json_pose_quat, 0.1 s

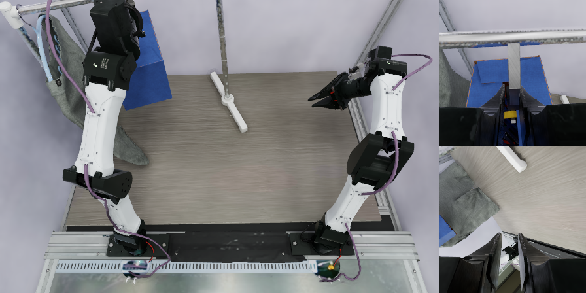R 399 -287 257, 39 59 -70, -50 -51 -71, 20. L 468 266 520, 97 25 -4, 25 -97 -2, 14. Camera -175 17 950, 51 1 -86, -1 -100 -2
{"right": {"position": [0.399, -0.287, 0.257], "rotation": [0.376, -0.863, 0.325, -0.087], "gripper": 0.020}, "left": {"position": [0.468, 0.266, 0.520], "rotation": [0.094, -0.717, -0.087, -0.685], "gripper": 0.014}}

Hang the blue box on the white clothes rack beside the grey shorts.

{"left": {"position": [0.473, 0.267, 0.524], "rotation": [0.095, -0.711, -0.086, -0.692], "gripper": 0.000}}
